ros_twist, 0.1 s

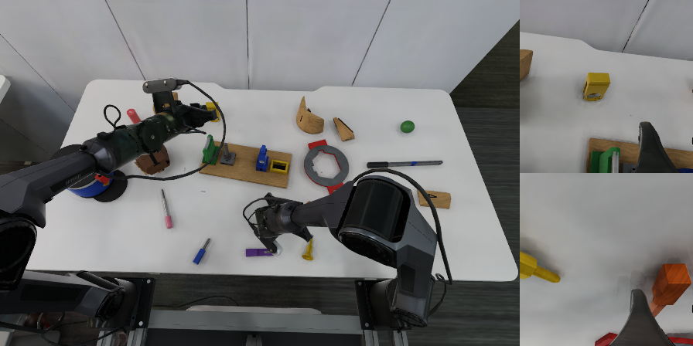R 215 -111 24, 32 -38 -87, 74 67 -2, 39. L 423 153 237, 77 -26 -57, -10 -95 30, 32. Camera -12 3 765, 44 -2 -90, 0 -100 2

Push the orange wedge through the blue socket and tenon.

right_twist: {linear: {x: 0.009, y: -0.014, z: -0.021}, angular: {x: 0.00, y: 0.00, z: 0.00}}
right_gripper: {position: 0.038}
left_twist: {linear: {x: 0.000, y: 0.000, z: 0.000}, angular: {x: 0.00, y: 0.00, z: 0.00}}
left_gripper: {position: 0.032}
